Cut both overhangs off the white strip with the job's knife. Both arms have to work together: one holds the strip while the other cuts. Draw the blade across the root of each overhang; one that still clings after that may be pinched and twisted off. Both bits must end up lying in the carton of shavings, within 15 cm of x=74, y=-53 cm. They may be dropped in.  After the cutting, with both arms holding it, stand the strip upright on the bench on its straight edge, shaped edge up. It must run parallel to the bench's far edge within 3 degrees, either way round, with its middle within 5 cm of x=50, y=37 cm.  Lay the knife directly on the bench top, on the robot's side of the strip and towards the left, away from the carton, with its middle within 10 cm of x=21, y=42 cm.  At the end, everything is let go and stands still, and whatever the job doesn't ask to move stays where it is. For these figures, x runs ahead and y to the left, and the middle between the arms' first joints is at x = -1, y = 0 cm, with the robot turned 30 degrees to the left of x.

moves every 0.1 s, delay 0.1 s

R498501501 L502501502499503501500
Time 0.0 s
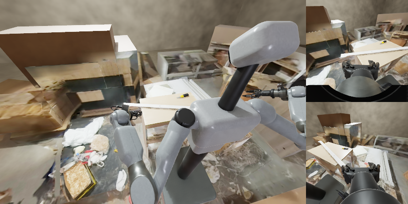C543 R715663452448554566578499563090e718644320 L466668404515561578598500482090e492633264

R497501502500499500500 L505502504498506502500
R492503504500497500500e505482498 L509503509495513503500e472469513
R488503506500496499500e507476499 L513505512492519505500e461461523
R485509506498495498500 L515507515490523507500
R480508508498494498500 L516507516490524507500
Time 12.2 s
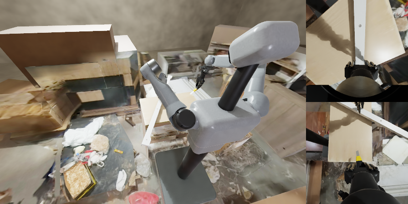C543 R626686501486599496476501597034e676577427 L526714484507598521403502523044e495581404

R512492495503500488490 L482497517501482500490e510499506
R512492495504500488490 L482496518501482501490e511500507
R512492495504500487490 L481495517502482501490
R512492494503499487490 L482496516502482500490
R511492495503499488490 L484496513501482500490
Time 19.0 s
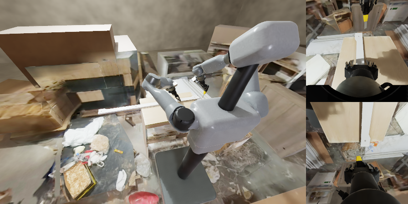C543 R647686490553584513479498598034e643560423 L584715488558580514524499403067e495611412

R499508496 L535507509502499491500
R499507496e494500500 L519507507501499495500e507519503
R499506496e493499499 L509507503e504513502
R501503497 L503505502
R500502498 L502503501
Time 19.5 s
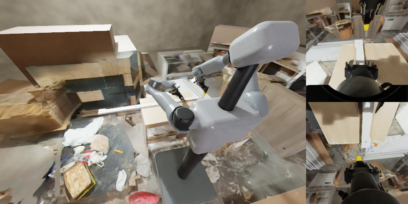C543 R647689489553584513480498598034e642561423 L597717491567572516525499403067e499620414

R500502498 L502501501500500500460
R500502499 L501500502500500500460
R501502499 L501500501500500500460
R501502498 L501500501500500500460
R500501498 L501500500500500500460
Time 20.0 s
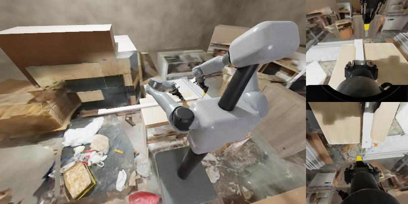C543 R647689489553584513480498598034e641561423 L597718491567572516525499403044e500621415

R500501498 L501500500500500500460
R500502498
R500502498 L501501500
R500501498
R501501498
R501502498
R500502498
R500501498
R500501498
R501501498
R501501498
R500501499
R500501499
hold
R501502498
R501502498
R500501498
R500501498
R501501498
R501502498
R500502498
R500501499
hold
R501501499
R501501498
R500501498
R500501498
R501501499
R499506499501500501490
R498510500502500501490
R496518499503500501490
R495523500505500501490
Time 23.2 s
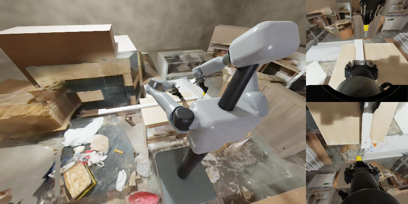C543 R646691490552584516480495598034e641561424 L597718491567572516525499403044e500621415

R496519502504500501490
R499510504
R499504507
R498503509
R499505506
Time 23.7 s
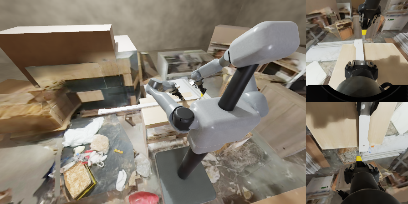C543 R644697493551584519480490597034e637564425 L597718491567572516525499403044e500621415

R498508504e492505503
R498510502e492505503
R498510502
R499510502
R499509502
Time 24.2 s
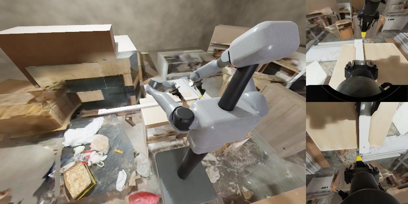C543 R643701493551584519480491598034e635566427 L597718491567572517525499403044e500621415

R499501502
R499494502
R500489502
R500487503
R501488503
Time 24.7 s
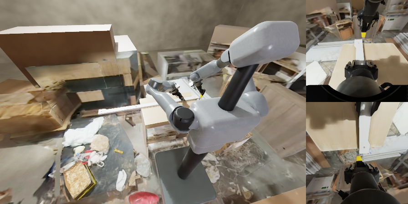C543 R643700493551584518480491598034e634566427 L597718491567572516525499403044e500621415

R501489503
R501492503
R500495503
R500497503
R500498503
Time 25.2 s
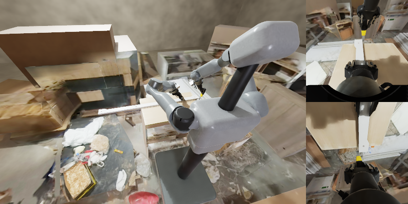C543 R644697493551584518480491598034e635564425 L597718491567572516525499403044e500621415

R500498503
R500498502
R500498502
R500498502
R500499502
R500499502
R500499502
R500499502
R500499502
R500499502
R500499502
R501499499
R502499496
R503495493
R503492490
R503485492
R503481494
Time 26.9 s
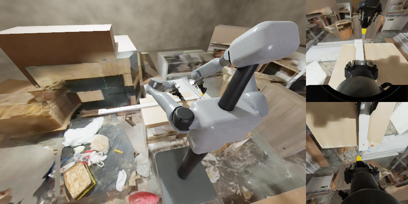C543 R645694493551583520479489597034e636561424 L597718491567572516525499403044e500621415

R503481500
R503484504
R500493514
R497501521
R497511520
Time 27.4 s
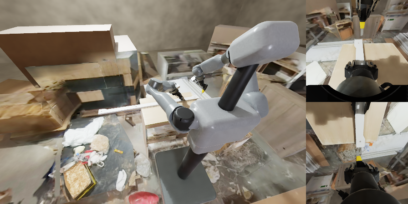C543 R645685498551584521479488597034e636559421 L597718491567572516525499403044e500621415

R497517516
R497523507e502521516
R497527500e504520516
R494528496
R493523499
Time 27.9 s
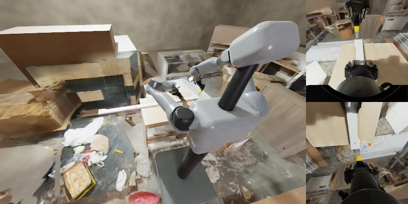C543 R643692505551583521479488597034e634567427 L597718491567572516525499403044e500621415

R492514502
R491509503
R493506503
R495504506e502509506
R496506505e504509506
